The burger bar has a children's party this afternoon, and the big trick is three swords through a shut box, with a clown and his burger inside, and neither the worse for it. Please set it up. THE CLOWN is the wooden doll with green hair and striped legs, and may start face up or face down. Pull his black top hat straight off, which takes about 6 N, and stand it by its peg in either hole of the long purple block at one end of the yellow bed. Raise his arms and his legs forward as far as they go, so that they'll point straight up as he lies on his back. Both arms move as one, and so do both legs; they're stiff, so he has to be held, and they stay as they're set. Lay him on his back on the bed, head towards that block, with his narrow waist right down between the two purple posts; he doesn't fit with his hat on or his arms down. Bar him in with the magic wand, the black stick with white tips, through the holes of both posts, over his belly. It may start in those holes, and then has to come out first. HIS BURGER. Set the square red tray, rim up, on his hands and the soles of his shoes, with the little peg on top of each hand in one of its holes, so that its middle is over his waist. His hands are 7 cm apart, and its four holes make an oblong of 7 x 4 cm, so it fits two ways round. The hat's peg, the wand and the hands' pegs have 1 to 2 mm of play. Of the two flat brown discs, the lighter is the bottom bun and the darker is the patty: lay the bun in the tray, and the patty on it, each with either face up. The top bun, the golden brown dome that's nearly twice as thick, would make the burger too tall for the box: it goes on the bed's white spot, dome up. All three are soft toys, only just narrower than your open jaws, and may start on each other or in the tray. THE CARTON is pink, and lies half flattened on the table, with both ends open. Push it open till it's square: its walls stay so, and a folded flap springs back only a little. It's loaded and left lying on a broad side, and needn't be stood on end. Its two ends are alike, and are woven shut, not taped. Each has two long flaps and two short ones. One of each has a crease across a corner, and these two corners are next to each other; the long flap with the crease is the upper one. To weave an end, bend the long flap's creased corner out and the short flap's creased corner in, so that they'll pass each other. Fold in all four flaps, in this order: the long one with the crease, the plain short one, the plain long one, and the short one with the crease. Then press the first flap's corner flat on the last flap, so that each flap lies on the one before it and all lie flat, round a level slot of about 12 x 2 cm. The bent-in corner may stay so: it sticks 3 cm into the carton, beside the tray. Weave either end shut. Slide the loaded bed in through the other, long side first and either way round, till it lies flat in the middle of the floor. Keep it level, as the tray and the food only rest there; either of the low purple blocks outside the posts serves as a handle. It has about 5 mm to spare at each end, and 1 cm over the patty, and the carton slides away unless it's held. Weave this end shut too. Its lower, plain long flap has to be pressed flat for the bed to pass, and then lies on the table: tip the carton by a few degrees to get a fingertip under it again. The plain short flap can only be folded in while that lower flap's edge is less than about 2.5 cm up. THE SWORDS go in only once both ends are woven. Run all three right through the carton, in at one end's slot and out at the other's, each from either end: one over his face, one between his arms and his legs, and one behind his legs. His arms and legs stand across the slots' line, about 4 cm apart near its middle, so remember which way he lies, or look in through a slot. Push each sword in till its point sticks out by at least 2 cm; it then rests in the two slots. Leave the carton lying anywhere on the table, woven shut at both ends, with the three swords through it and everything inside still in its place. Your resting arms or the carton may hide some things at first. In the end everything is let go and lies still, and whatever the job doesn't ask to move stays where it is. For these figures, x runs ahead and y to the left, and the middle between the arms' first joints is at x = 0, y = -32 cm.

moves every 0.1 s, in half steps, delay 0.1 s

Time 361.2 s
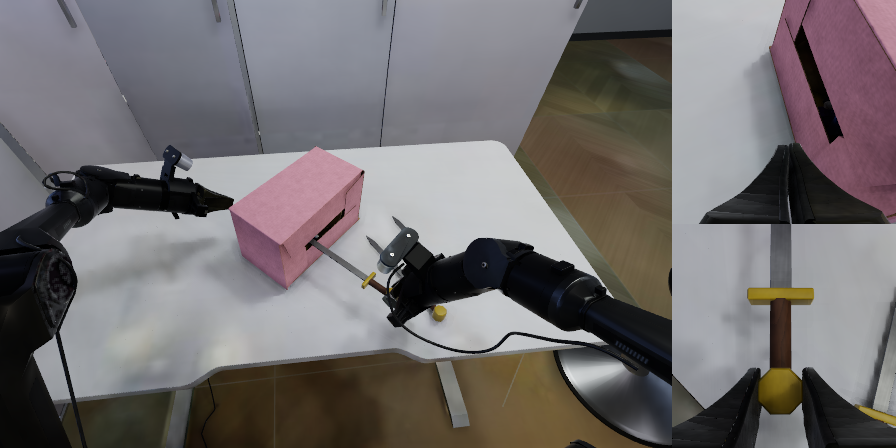C549 R520635325461587531563501577022 L445628374574555540561471426000

R453498538
R455498536
R468498523
R472498520
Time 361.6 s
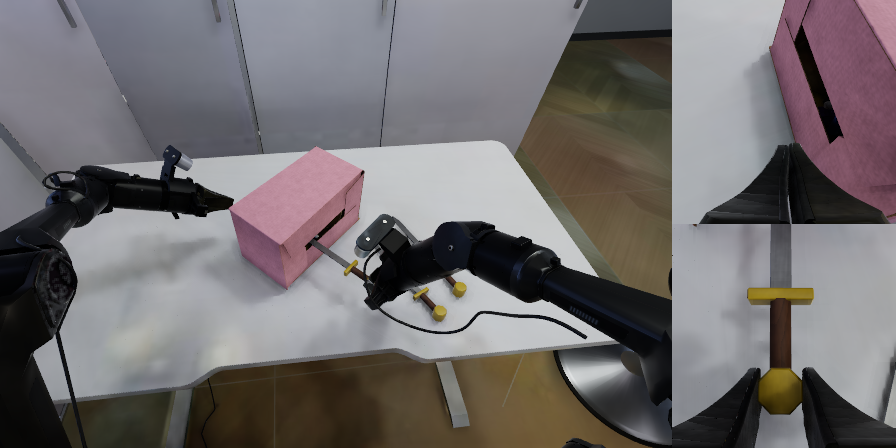C549 R514635331461587531564501577022 L445628374574555540561471426000

R476498518
R479498516
R481498512
R483498511
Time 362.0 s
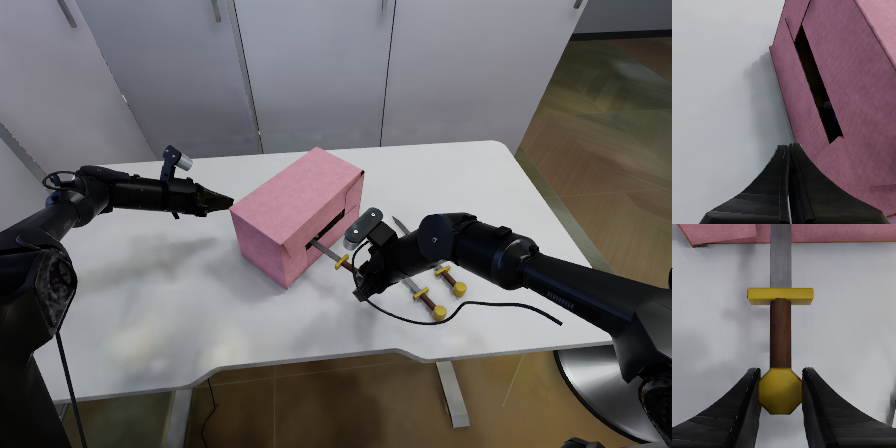C549 R510635334461587531564502577022 L445628374574555540561471426000

R485498511
R485498511
R485498509
R483498509
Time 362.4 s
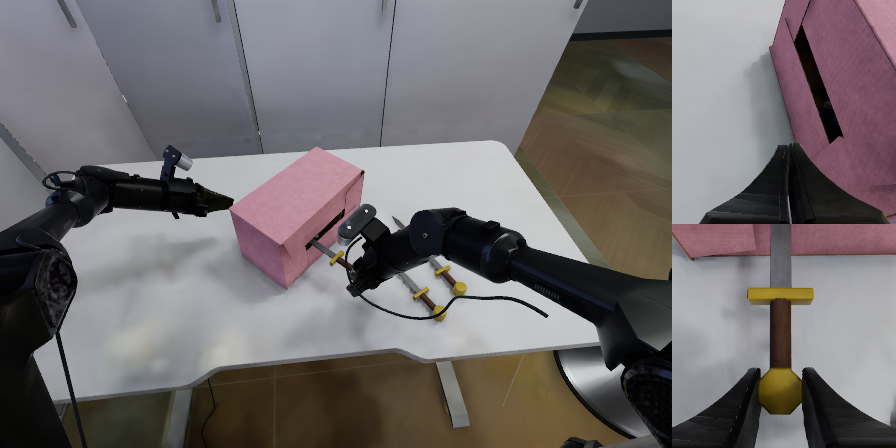C549 R508635336461587531564501577022 L445628374574555540561471426000

R488498505
R494498501
hold
hold
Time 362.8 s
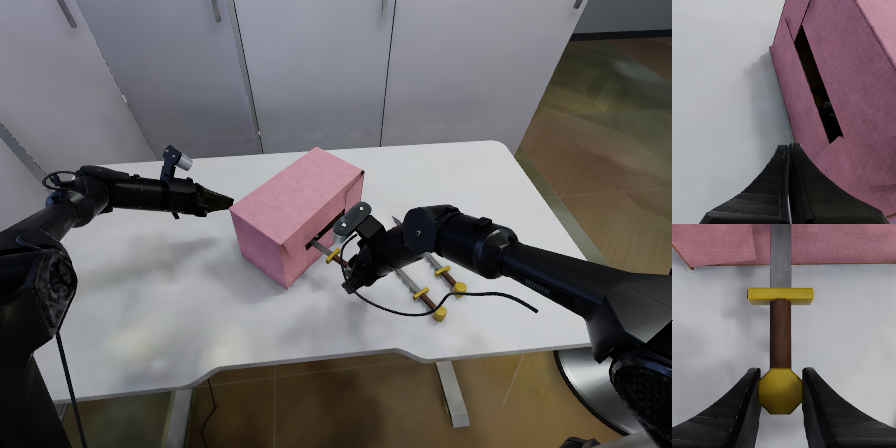C549 R506635337461587531564501577022 L445628374574555540561471426000

hold
hold
hold
hold
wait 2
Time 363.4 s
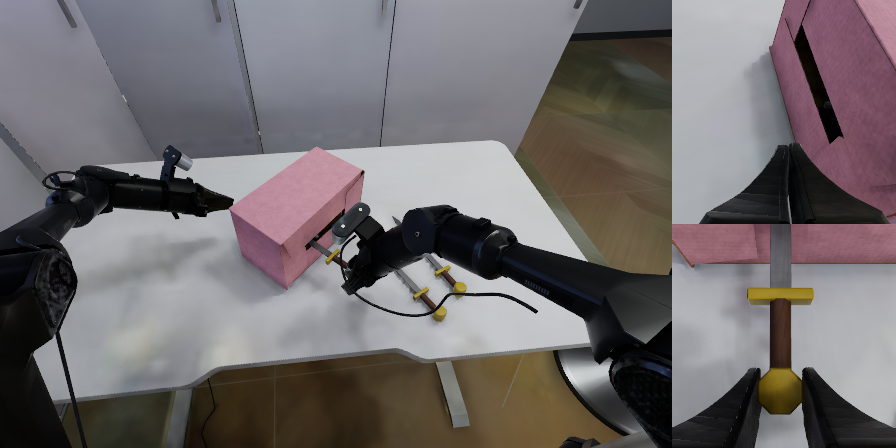C549 R506635337461587531563500577022 L445628374574555540561471426000

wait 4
R496498500502498502490
R494498499504496504490
R494498499
R496500498
R494502501
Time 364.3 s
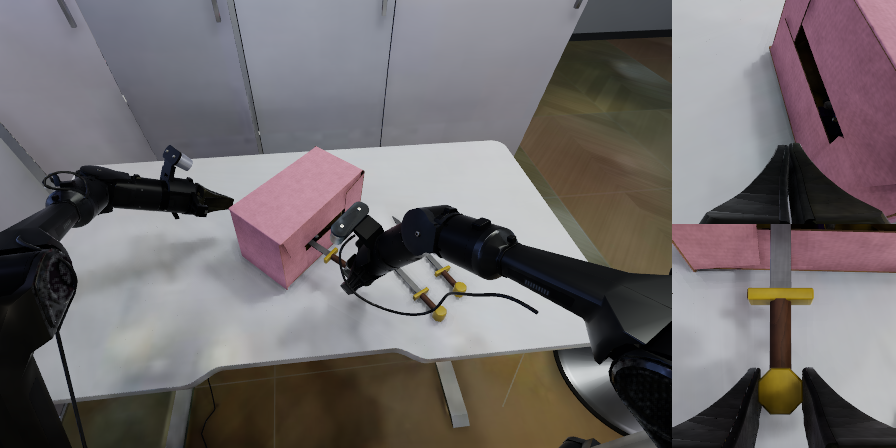C549 R505635337460586532562499579022 L445628374574555540561471426000

R490502505
R483502511
R479504514
R479510516
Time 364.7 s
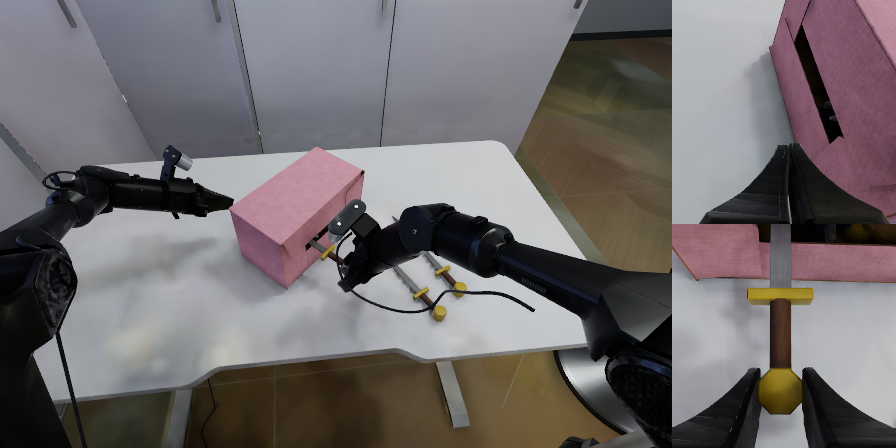C549 R503634339459585532561499579022 L445628374574555540561471426000

R481512514
R483512515
R489512509
R489510509
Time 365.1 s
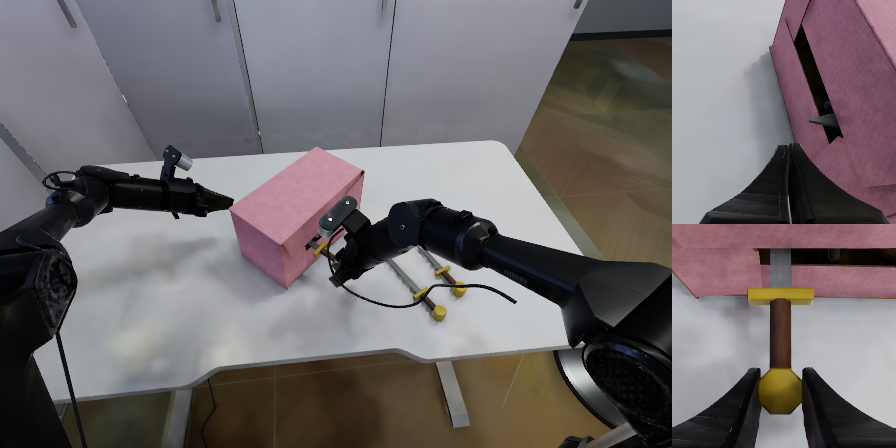C549 R500635341459585532562500579022 L445628374574555540561471426000

R489510509498502498490
R487512511
R489512511
R493512507
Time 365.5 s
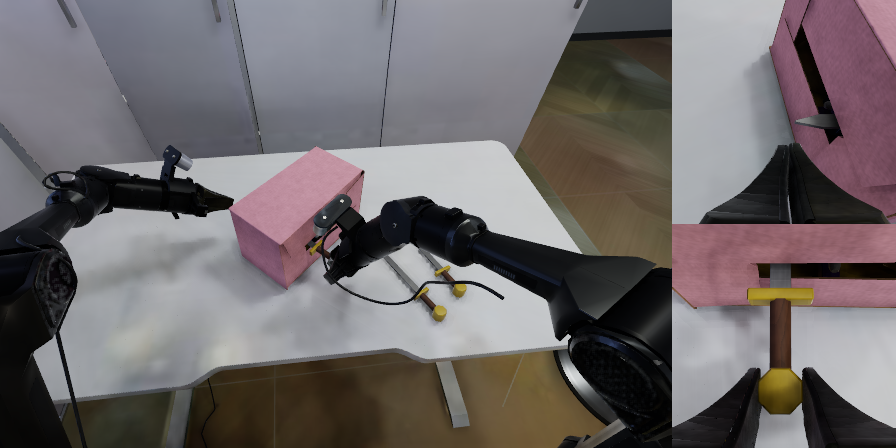C549 R498635342459586532562500578022 L445628374574555540561471426000

R498510504
R500508500
R500508500
R500508500
R500508500
R500506500
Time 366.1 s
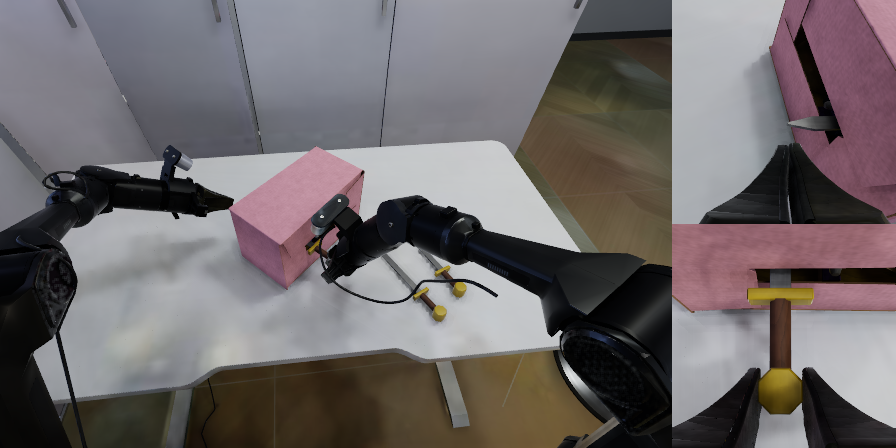C549 R498636343460586532562500578022 L445628374574555540561471426000

hold
hold
hold
hold
R500500500500500500514
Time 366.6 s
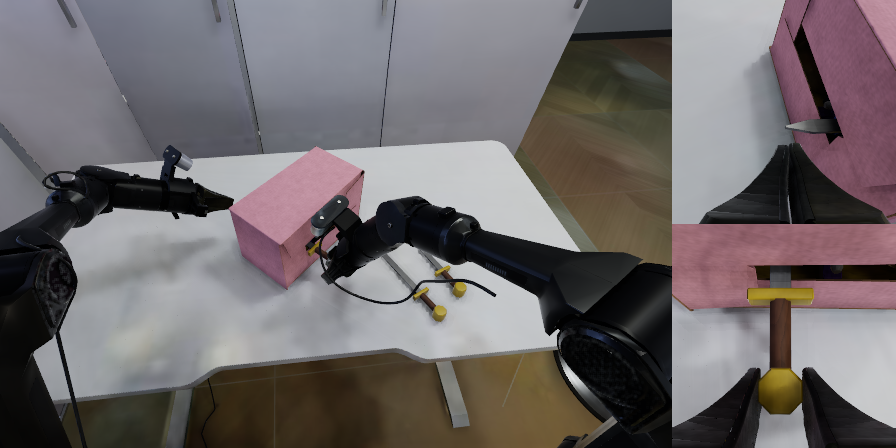C549 R498637343460586532562500578022 L445628374574555540561471426000

R500500500500500500508
R500500500500500500506
hold
hold
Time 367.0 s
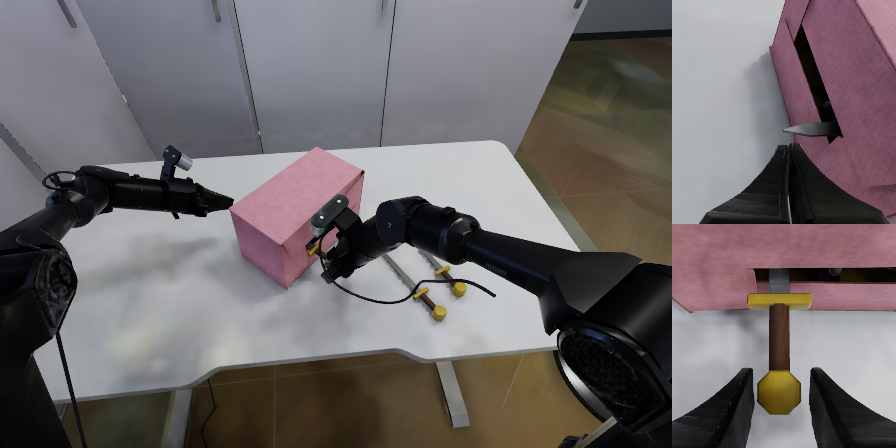C549 R498637343460586532562500578030 L445628374574555540561471426000

hold
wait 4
R507480493498498500512
R513460489498498500512
R528448480498502500507
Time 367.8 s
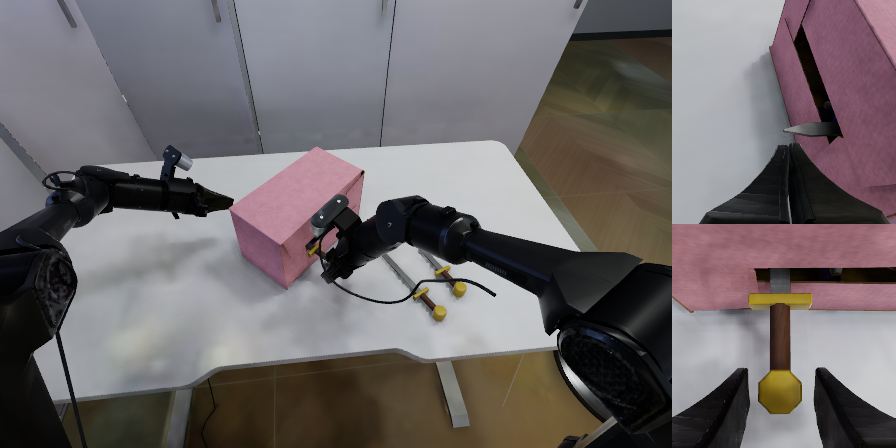C549 R498635342460586531562501579041 L445628374574555540561471426000

R540442475
R575462466498512498500
R602486452496518496500
R631506441494524496500
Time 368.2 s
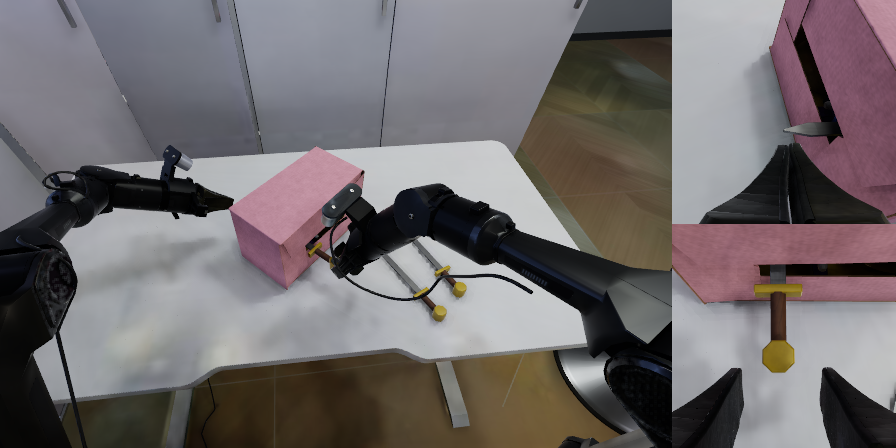C549 R506627338461586534565500576041 L445628374574555540561471426000

R644512434492526495500
R648512434494528496500
R646512432494526496500
R630512437494524498500
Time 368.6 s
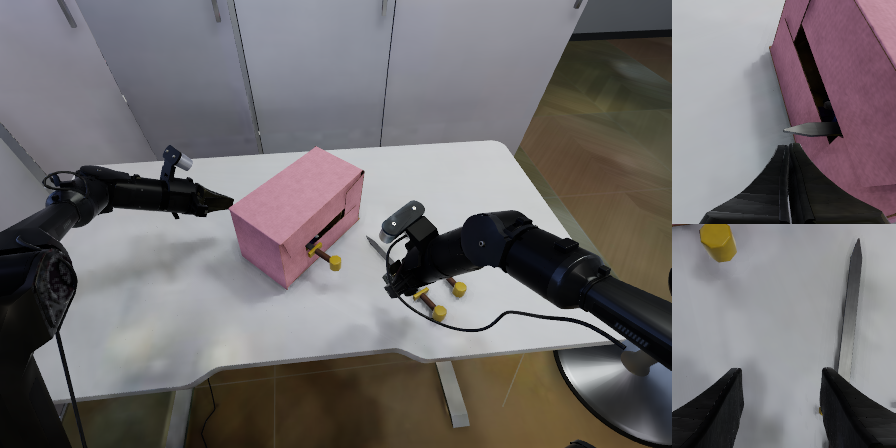C549 R530628329469587538577499564041 L445628374574555540561471426000

R614512439494520498500
R582510451494516499500
R562508459496510500500
R532506473496506502500
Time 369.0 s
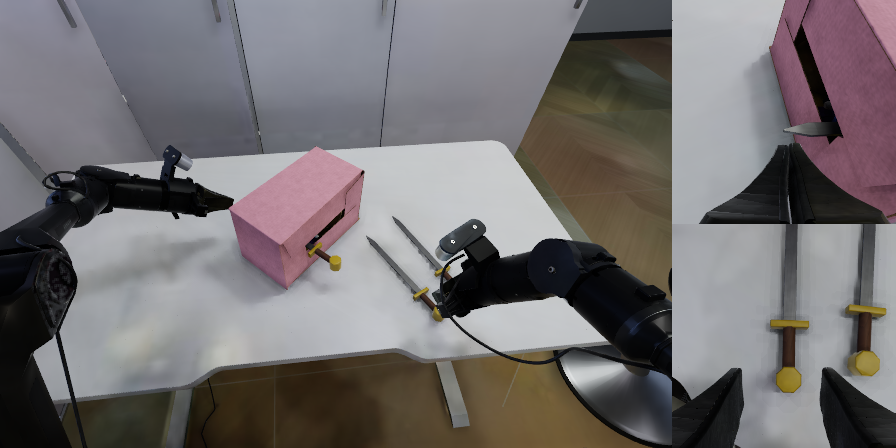C549 R547629322475588540583498556041 L445628374574555540561471426000

R514506481
R503506486
R499506488
R499506488
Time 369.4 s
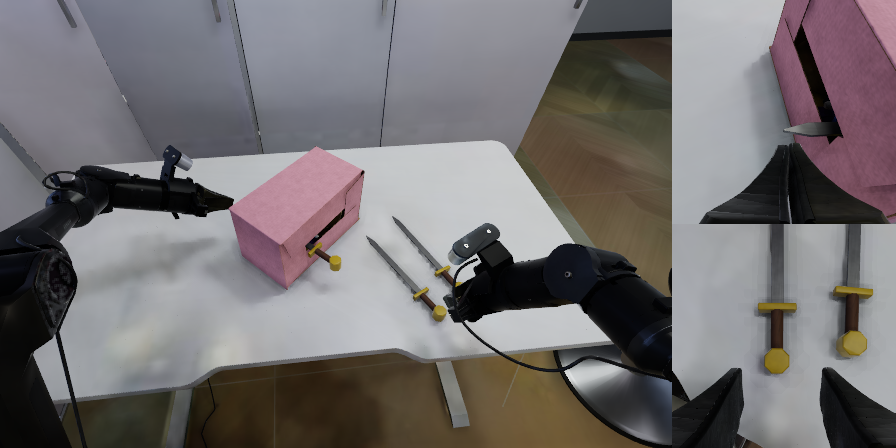C549 R549629321475588540584498555041 L445628374574555540561471426000

R499506488
R499504490
R499502494
hold
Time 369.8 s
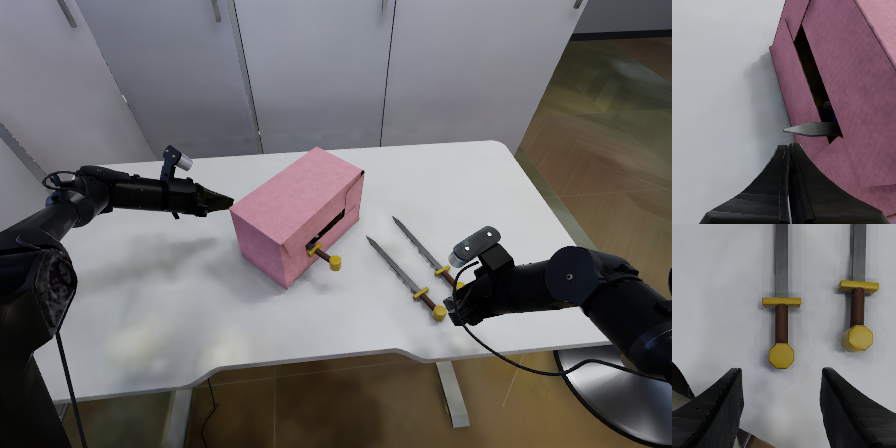C549 R548629320475588539584500555041 L445628374574555540561471426000

hold
hold
R500522502
R500542504
R499558508
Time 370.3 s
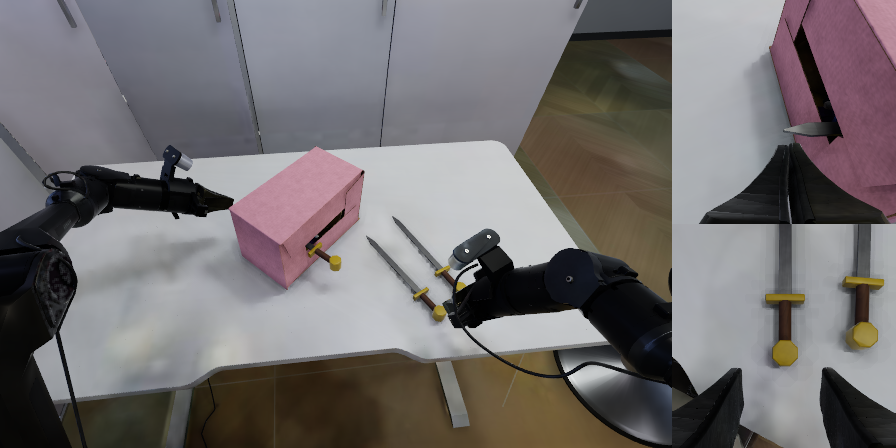C549 R548632319474589538583501555041 L445628374574555540561471426000

R499566516
R496560518
R494550520
R494540520
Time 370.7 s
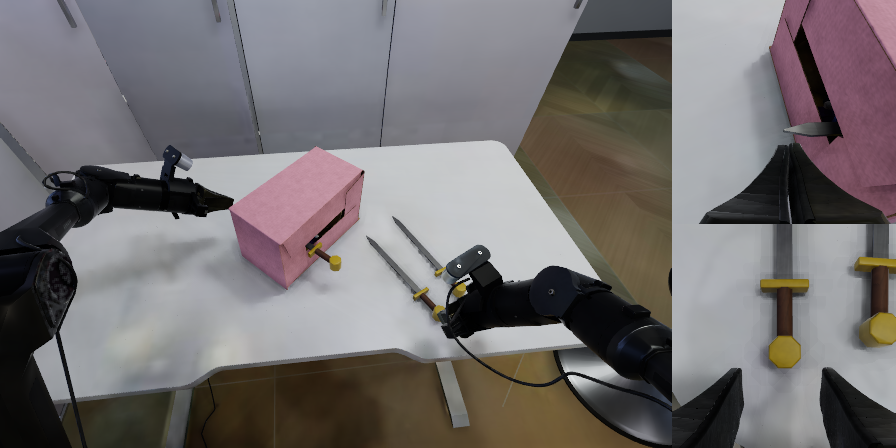C549 R548641320474589538584501554041 L445628374574555540561471426000

R492534519
R493530517
R493526515
R495524514
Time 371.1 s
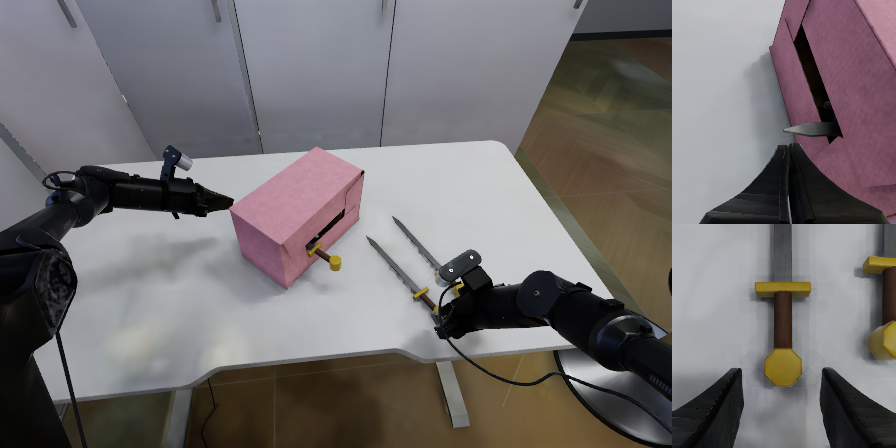C549 R547646322474588539584501554041 L445628374574555540561471426000

R495522514
R495522512
R495522512
R497520510
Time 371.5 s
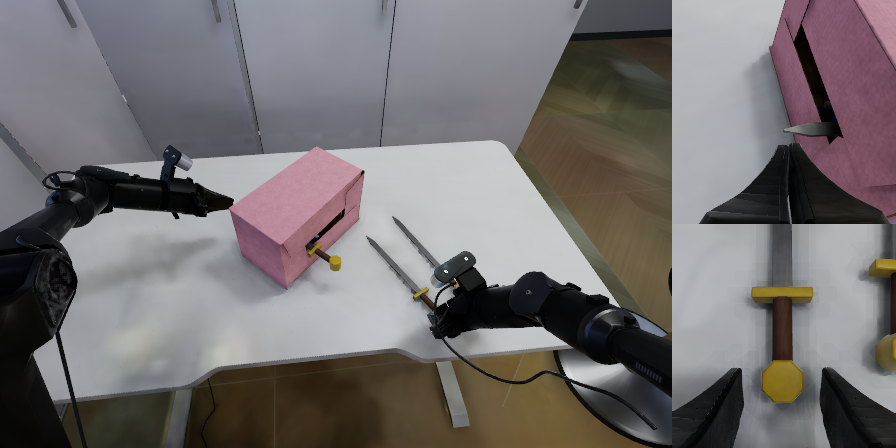C549 R546649323474588539584501554041 L445628374574555540561471426000

R497514508
R499508506
R500506504
R500506504
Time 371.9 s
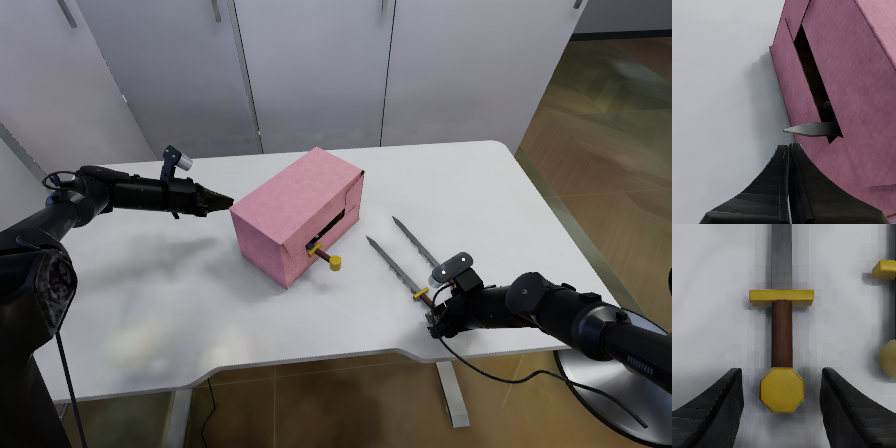C549 R546650324474588539584501554041 L445628374574555540561471426000

R500506504
R500504504
hold
hold
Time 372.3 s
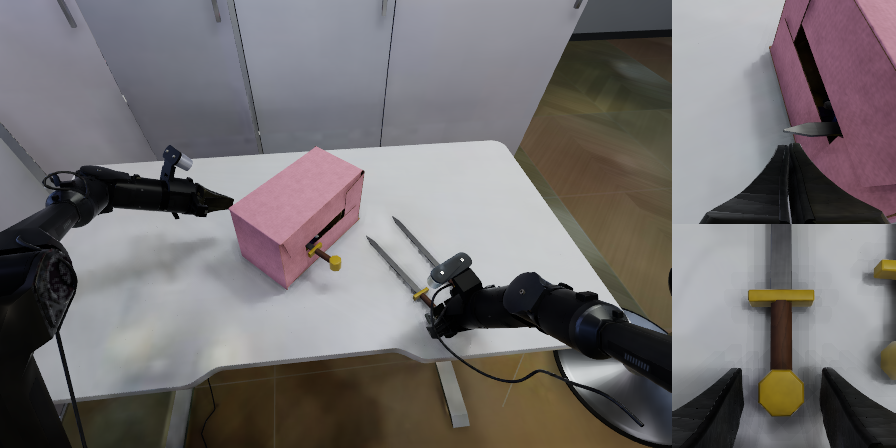C549 R546651324474588539584500554041 L445628374574555540561471426000

R500500500500502500460
R500500500500502500460
R500500500500500500473
R502500500500500500479
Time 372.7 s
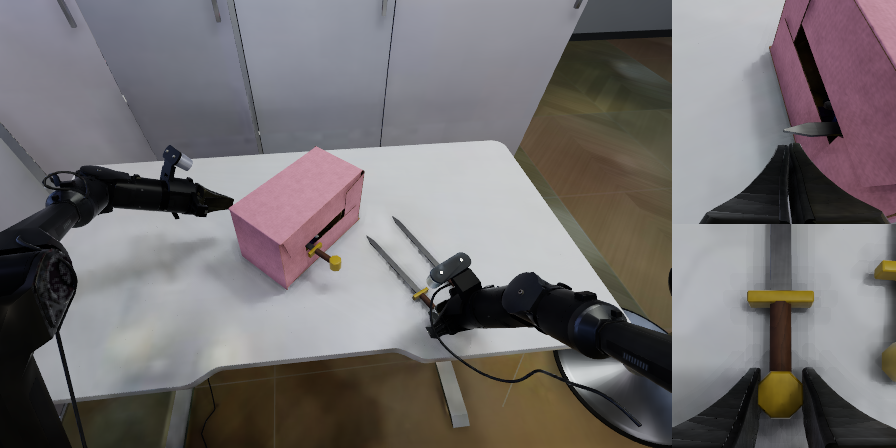C549 R546651324474588539584501554022 L445628374574555540561471426000

R502500500500500500479
R502500500500500500479
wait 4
R500478500
R500454500
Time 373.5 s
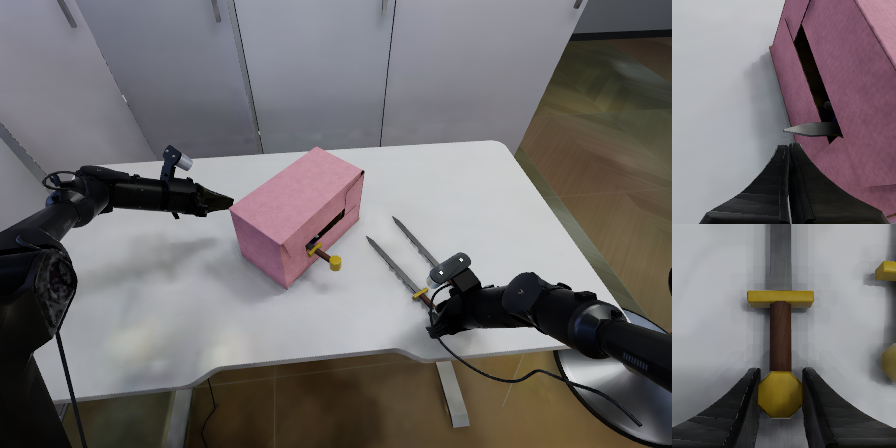C549 R546651324474588539584500554022 L445628374574555540561471426000

R492434497502490500490
R484420497504478502490
R472434494506464502490
R466446493506456502490
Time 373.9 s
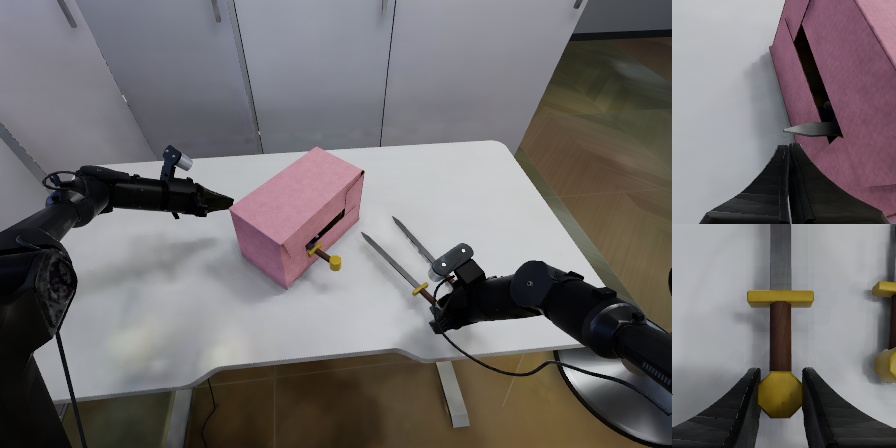C549 R544641323470589536578501562022 L445628374574555540561471426000

R466460493506458502490
R470466493506464504490
R482474498506480504490
R490482501504490504490
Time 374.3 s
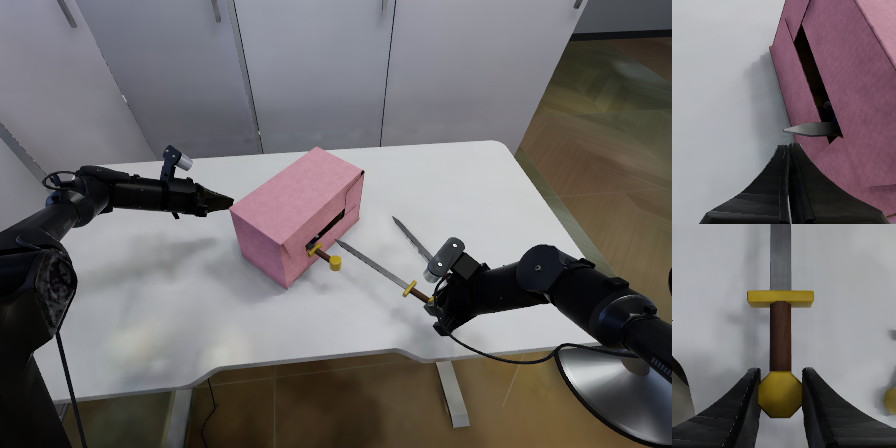C549 R540638321463588531564500577022 L445628374574555540561471426000

R494484503
R496486506
R496486506
R496486506
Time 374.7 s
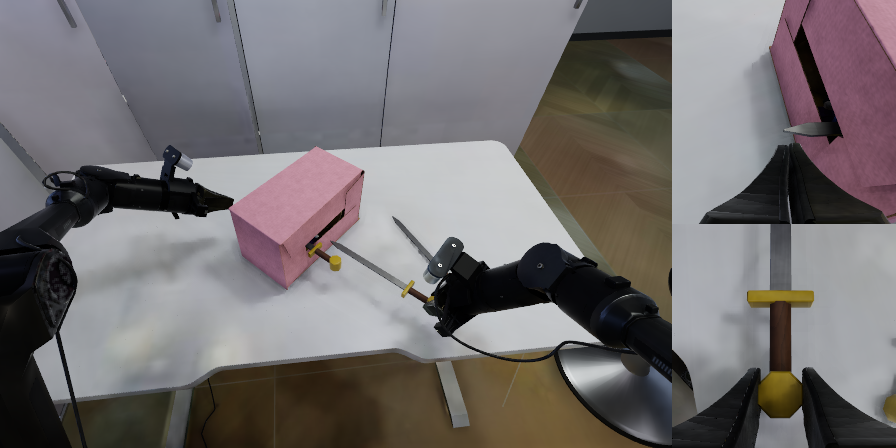C549 R540637322462587531562499578022 L445628374574555540561471426000

R496488504
R498492502
R500494500
hold
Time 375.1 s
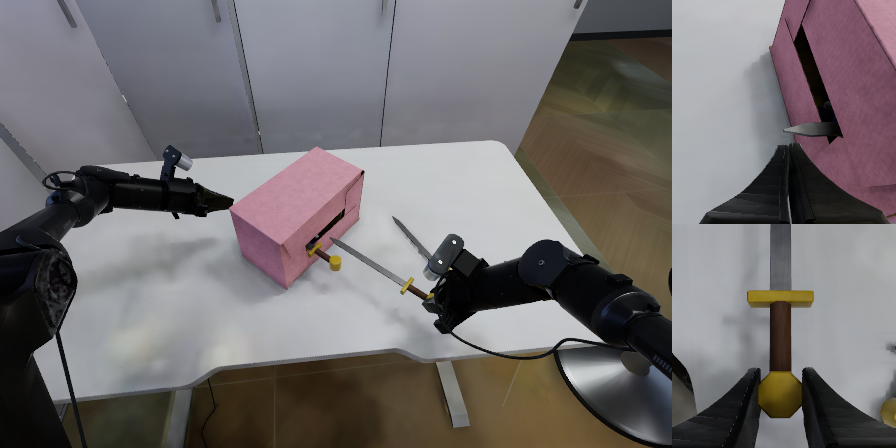C549 R539636322461587531562500578022 L445628374574555540561471426000

hold
hold
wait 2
R491498507
R485496513
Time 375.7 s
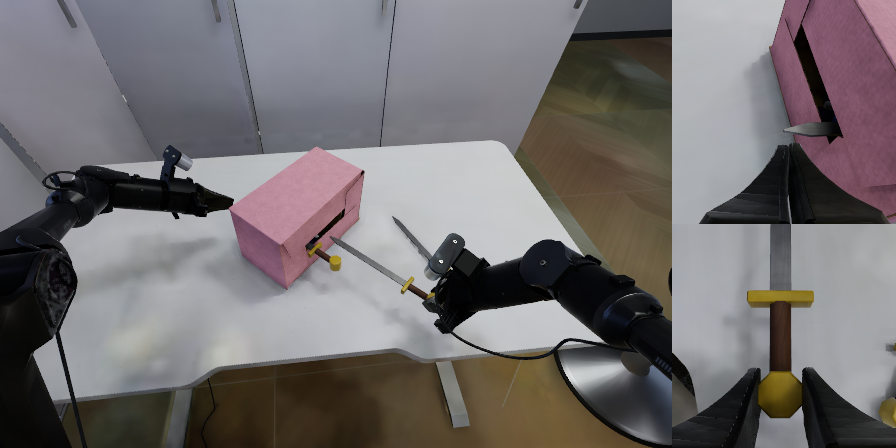C549 R539635322461587532563499578022 L445628374574555540561471426000

R476496518
R472504520
R468508527
R461510537500500498490
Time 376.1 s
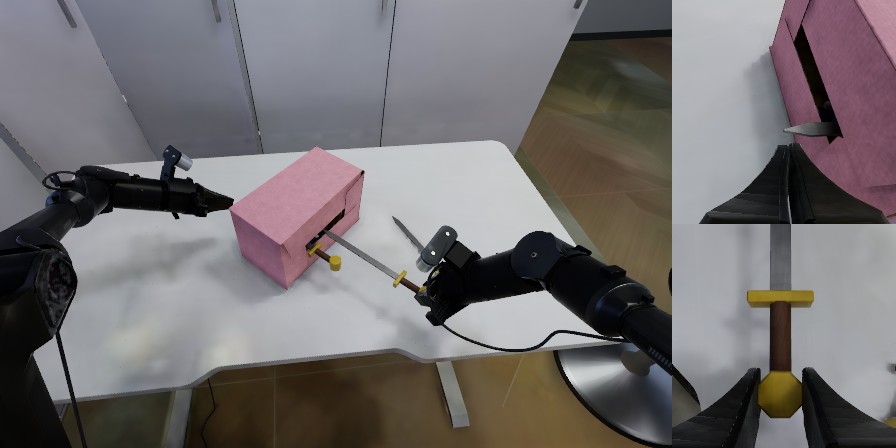C549 R534634325460586531562501578022 L445628374574555540561471426000

R456510542
R454508546
R454508546502500498490
R452508548
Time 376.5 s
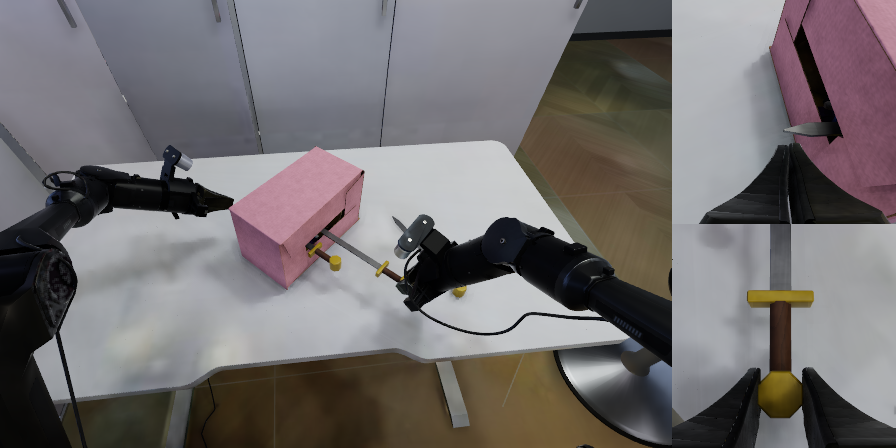C549 R526634331459586531562502578022 L445628374574555540561471426000

R452510548
R454508546504500498490
R469508534
R473508530
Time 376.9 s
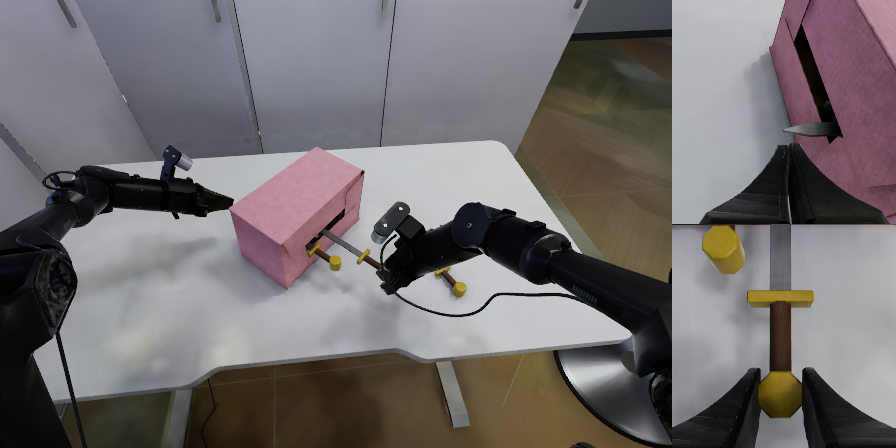C549 R519634337458586531562502578022 L445628374574555540561471426000

R476508528
R478506526
R480506524
R482506521
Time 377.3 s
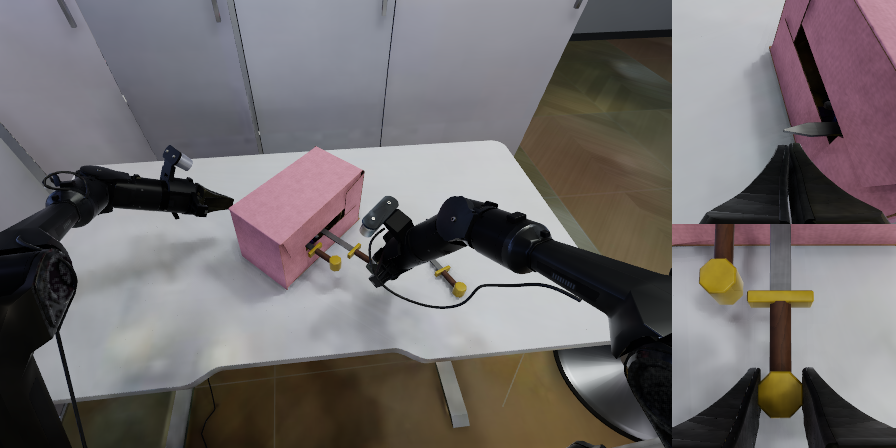C549 R515634340458586531563502578022 L445628374574555540561471426000

R484508521
R484508519
R484508519
R486506519
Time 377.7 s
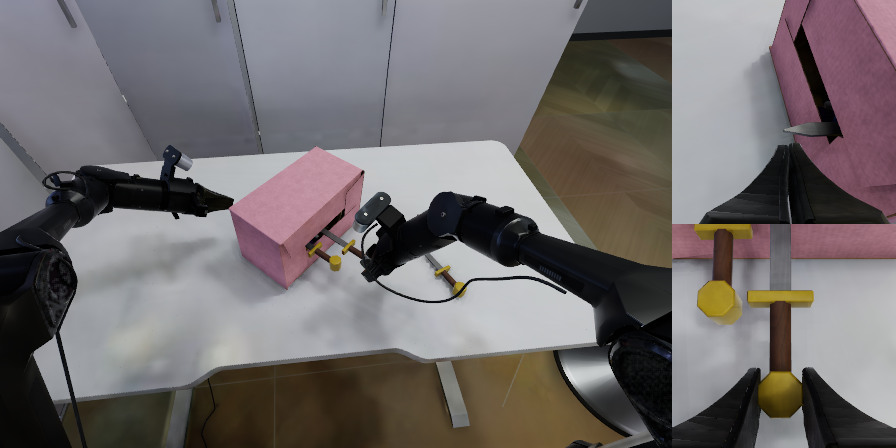C549 R513634342458586531563502578022 L445628374574555540561471426000

R489506515
R493508511
R495508508
R497508508
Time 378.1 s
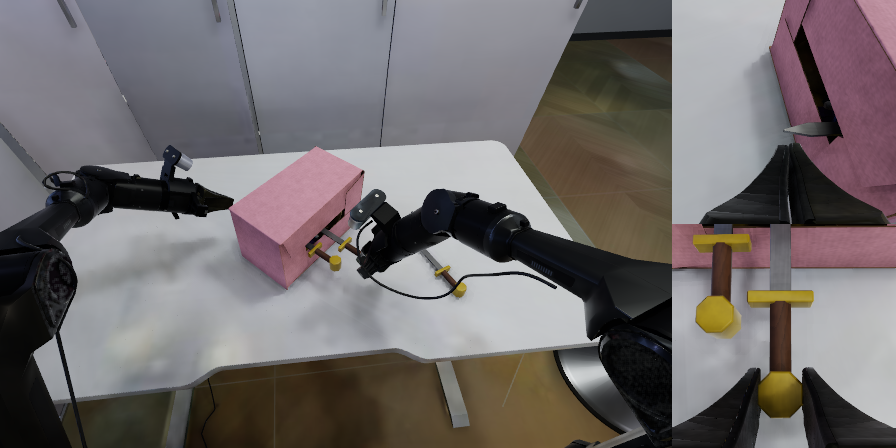C549 R512634344459586531563502578022 L445628374574555540561471426000

R499508508
R499508508
R499506506
R500504504
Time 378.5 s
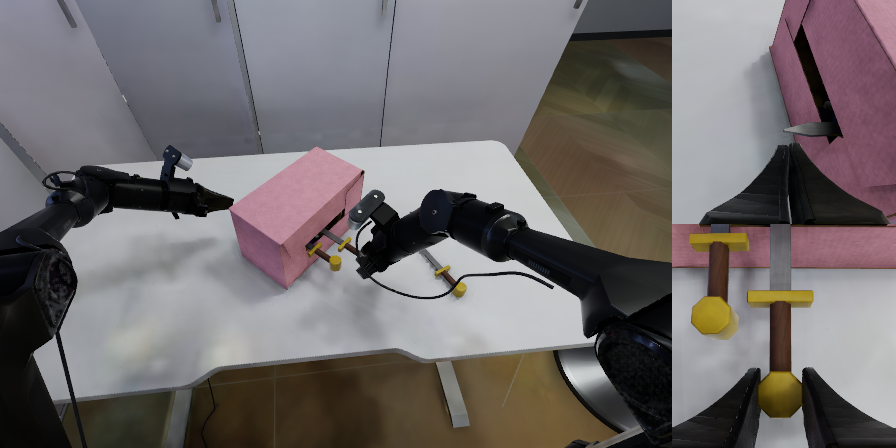C549 R512635344459586531562501578022 L445628374574555540561471426000

hold
hold
hold
hold
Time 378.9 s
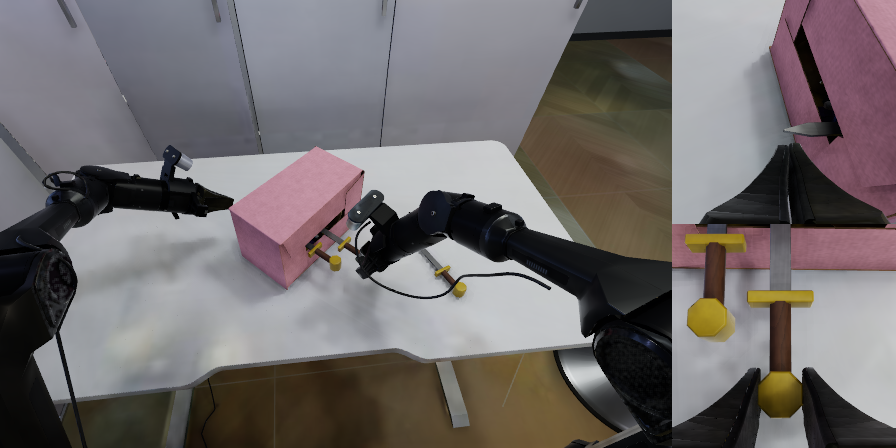C549 R512635345460586532562500578022 L445628374574555540561471426000

hold
R492500505
R485500511
R479500516
R479500516
R479504516
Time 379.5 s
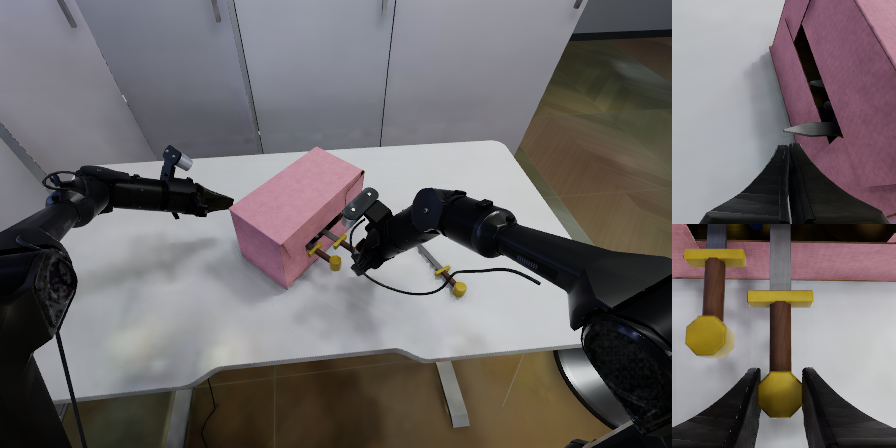C549 R509636347460586532562500578022 L445628374574555540561471426000

R481504514
R485506513
R491504507
R492502505
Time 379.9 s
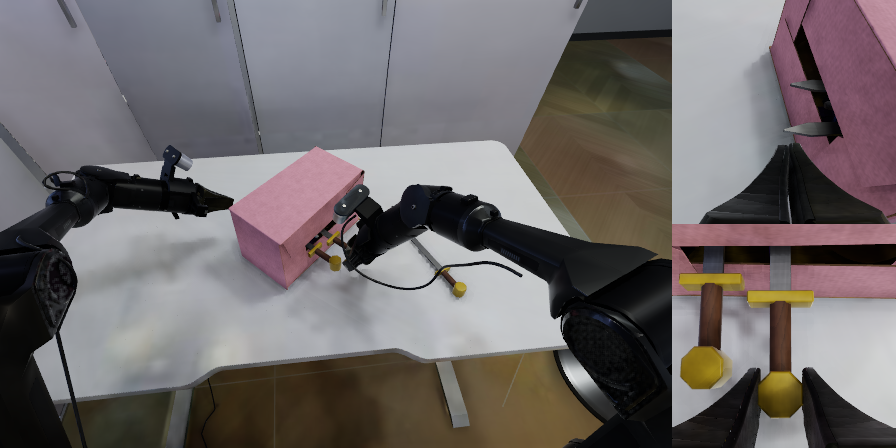C549 R506637349460586532562500578022 L445628374574555540561471426000

R489502507498498500490
R487502511
R489502509
R494502501
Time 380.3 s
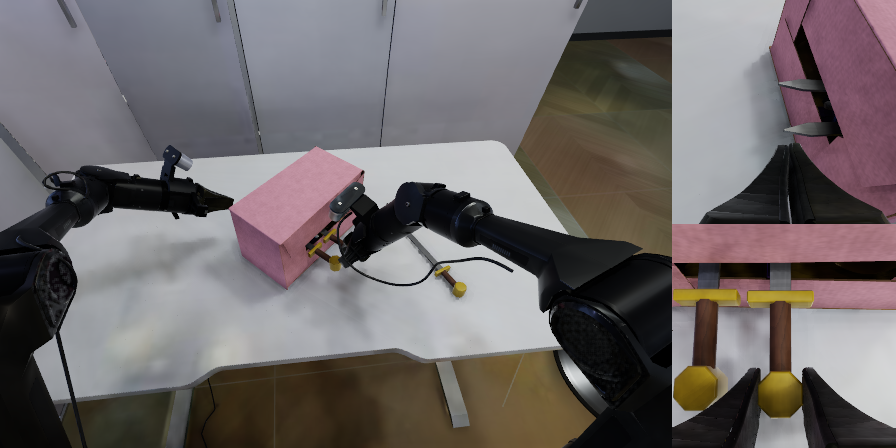C549 R504637351460586532562500578022 L445628374574555540561471426000

R496504496
R499502494
R501502492
R501502492
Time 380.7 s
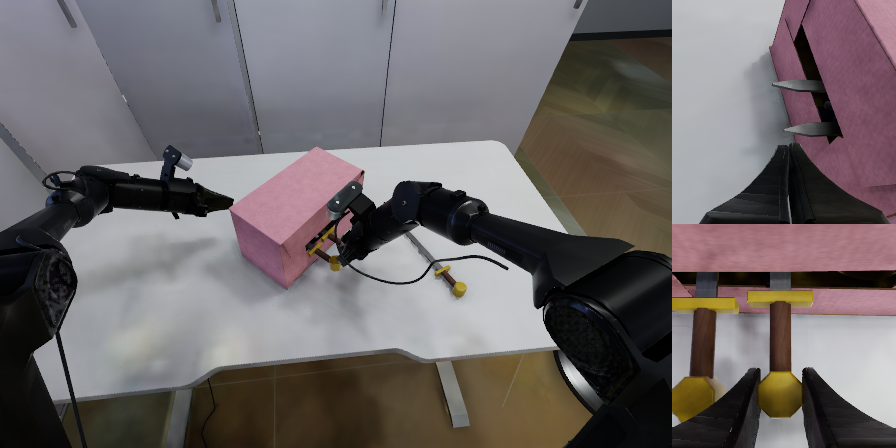C549 R503637352460586532562500579022 L445628374574555540561471426000

R501500492
R501500494
R500500496
hold
hold
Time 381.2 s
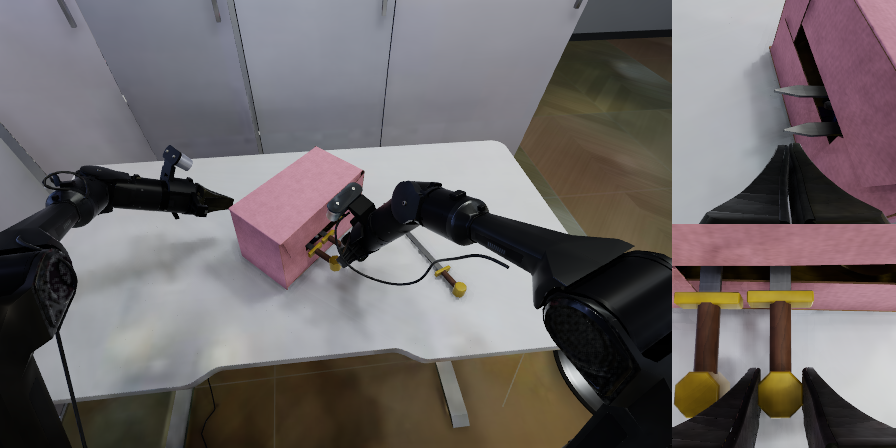C549 R504638351460586531562501579022 L445628374574555540561471426000

hold
hold
R500498500502500498514
R500498500502502498508
R500498500500500500506
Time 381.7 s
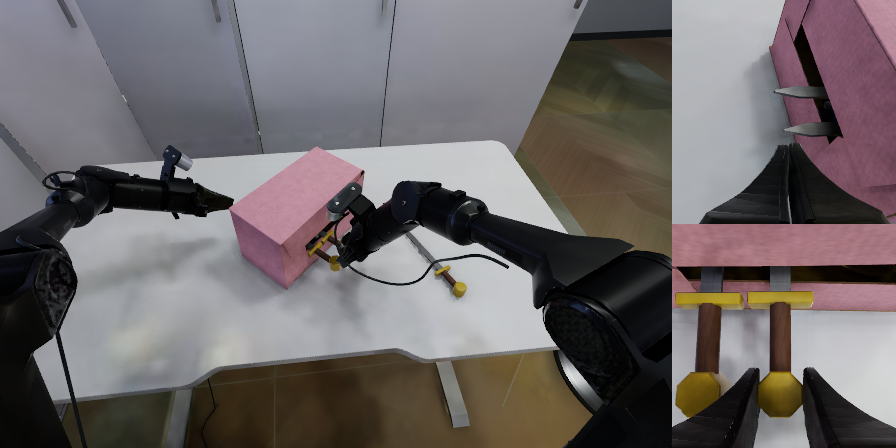C549 R503638351460586531562501579027 L445628374574555540561471426000

hold
hold
hold
hold
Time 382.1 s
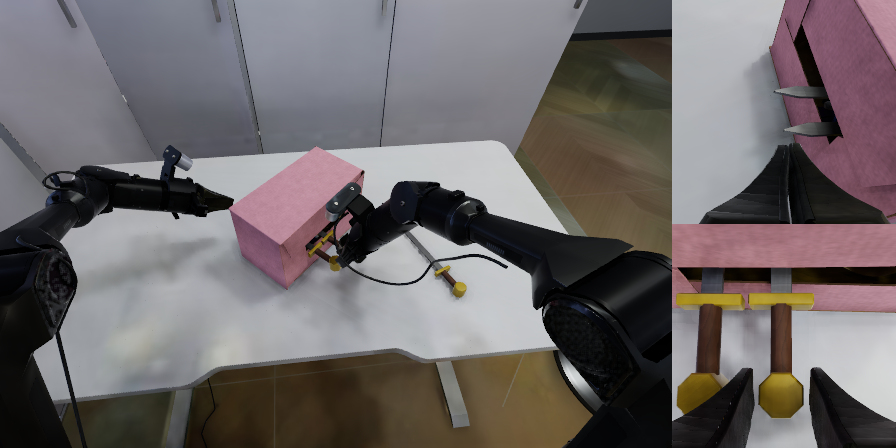C549 R503637351460586531561500579030 L445628374574555540561471426000

hold
hold
hold
hold
R508480495
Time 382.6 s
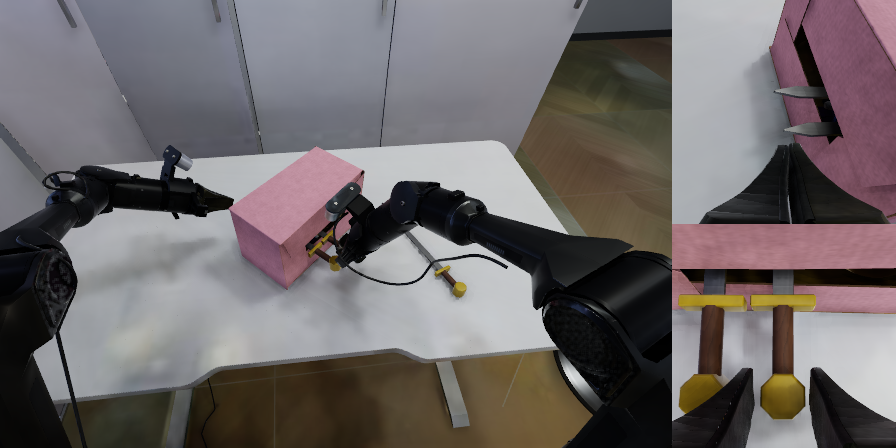C549 R503637351460586531561500579030 L445628374574555540561471426000

R515460487
R534448483500504500500
R548448480500508498500
R541468487500508496500
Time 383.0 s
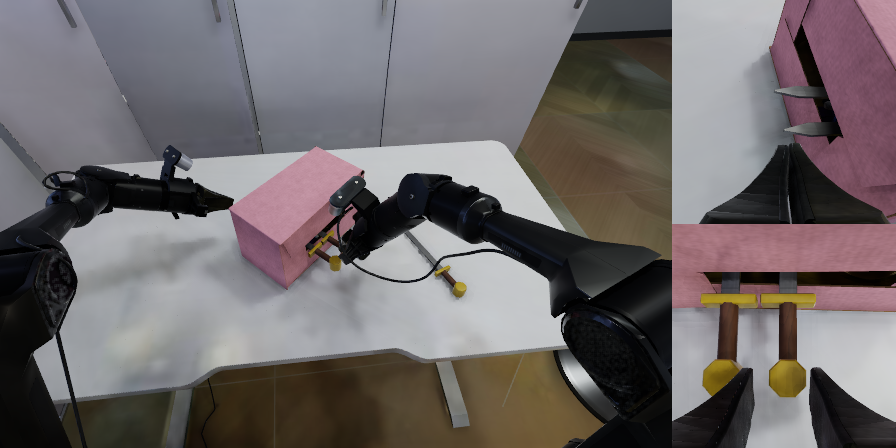C549 R506629349458585532562501578030 L445628374574555540561471426000

R527494490498504496500
R517510493
R512514495
R510510497
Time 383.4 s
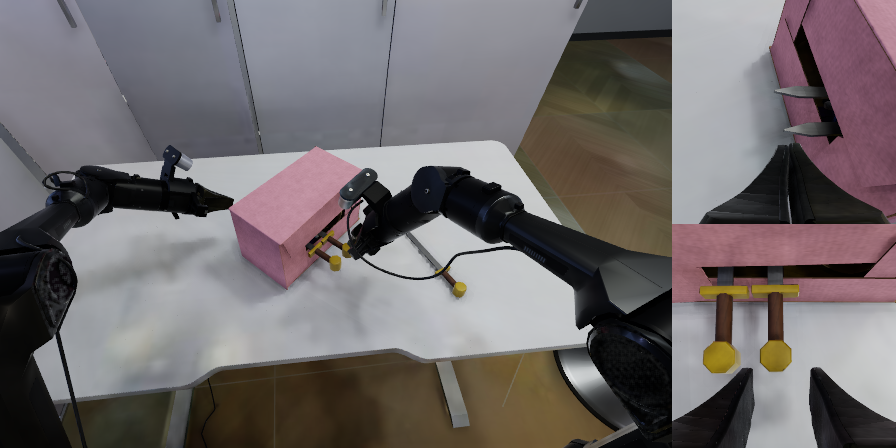C549 R508627348460585533563500578030 L445628374574555540561471426000

R508508497
R506508497
R504506498
R504504500
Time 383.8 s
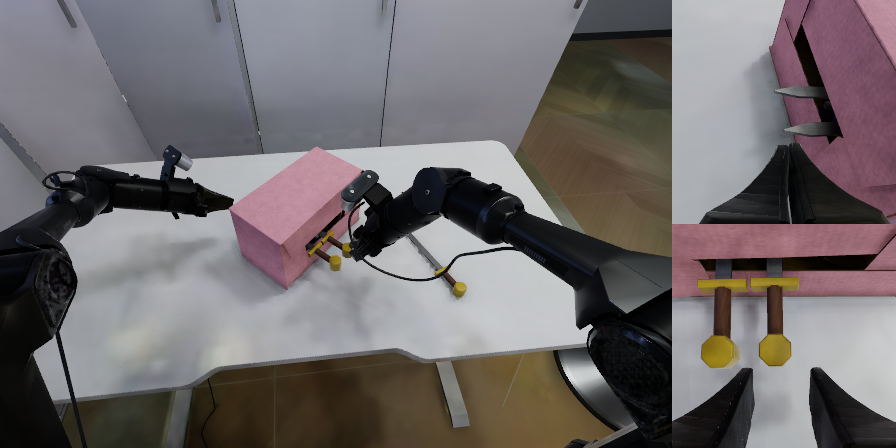C549 R509628347460586532563501577030 L445628374574555540561471426000

hold
R545502488498510498512
R589504473498520498512
R630506461498528498507
